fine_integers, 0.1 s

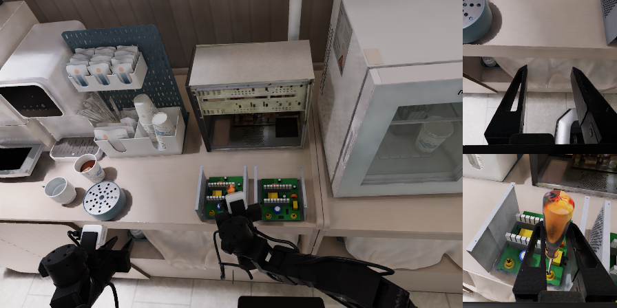R 350 98 149, 93 28 -23, 28 -96 -3, 20. L 224 358 168, 82 -2 -58, -3 -100 0, 38. Camera 0 6 845, 56 12 -82, 4 -99 -12
34975,9760,14853,-23026,-2915,-18084,1988,22390,35753,16835,27788,-459,14374,3764

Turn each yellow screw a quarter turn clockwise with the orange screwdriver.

34926,10530,15197,-24060,-411,-18995,0,22404,35762,16819,27792,-457,14360,3850
